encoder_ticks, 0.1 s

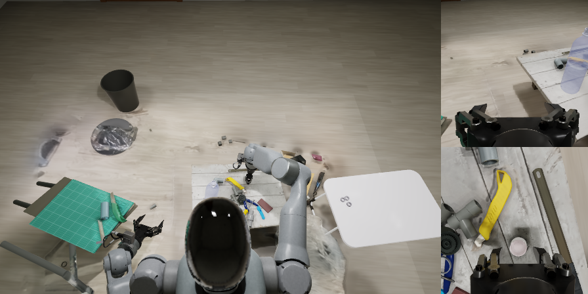R joints -143 -82 59 56 77 -30 -40, 583 -149 24, 0 0 -100, 96 -26 0, 53. L joints 109 -81 -74 -135 -12 34 46, 297 334 177, 78 -22 -59, -26 -97 1, 97. Camera -96 -15 1413, 55 2 -84, 2 -100 -1
418,1119,2721,2690,2925,1704,1588,53,3292,1124,1207,511,1912,2435,2571,97

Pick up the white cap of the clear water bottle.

416,1118,2720,2686,2925,1704,1587,52,3292,1124,1207,511,1912,2435,2571,97
